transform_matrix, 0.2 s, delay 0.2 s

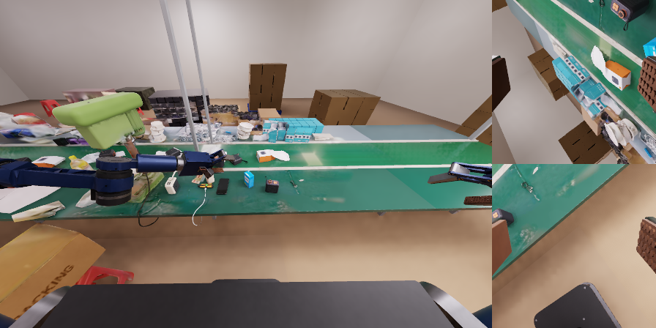R 248 -512 493, 57 -3 -82, -53 -78 -34, 75. L 451 68 420, 54 -71 -44, 10 58 -81, 75. Base. Camera 19 1 760, 79 -1 -62, -1 -100 0
right matrix: 0.628 -0.530 0.570 0.248 -0.626 -0.779 -0.035 -0.512 0.463 -0.335 -0.821 0.493; gripper: 0.075
left matrix: -0.835 0.105 0.540 0.451 -0.389 0.581 -0.715 0.068 -0.389 -0.807 -0.444 0.420; gripper: 0.075
base: 0.000 0.000 0.000

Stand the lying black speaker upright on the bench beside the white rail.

right matrix: 0.629 -0.528 0.570 0.248 -0.625 -0.780 -0.033 -0.512 0.462 -0.336 -0.821 0.493
left matrix: -0.835 0.106 0.539 0.451 -0.388 0.581 -0.715 0.068 -0.389 -0.807 -0.444 0.420
base: 0.018 -0.009 -0.001
